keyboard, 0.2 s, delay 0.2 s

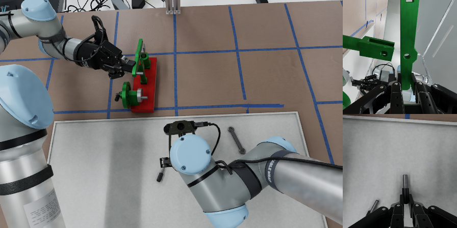R 6 761 177, -4 98 18, 99 2 13, 12. L -138 601 423, 93 -10 -36, 0 -97 25, 20. Camera 792, -3 91 41, 100 4 0

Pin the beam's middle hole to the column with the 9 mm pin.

R> a3 r18 w15 q3 x12 L> x20
